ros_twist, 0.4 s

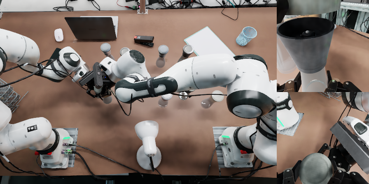R 259 252 198, -11 64 -76, 98 18 1, 64. L 258 246 71, -63 -59 -49, -69 73 1, 52. Camera -44 18 1044, 32 2 -95, -1 -100 -2

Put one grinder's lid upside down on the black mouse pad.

right_twist: {linear: {x: 0.000, y: 0.001, z: -0.001}, angular: {x: 0.00, y: 0.00, z: 0.00}}
right_gripper: {position: 0.024}
left_twist: {linear: {x: 0.000, y: 0.000, z: 0.000}, angular: {x: 0.00, y: 0.00, z: 0.00}}
left_gripper: {position: 0.011}
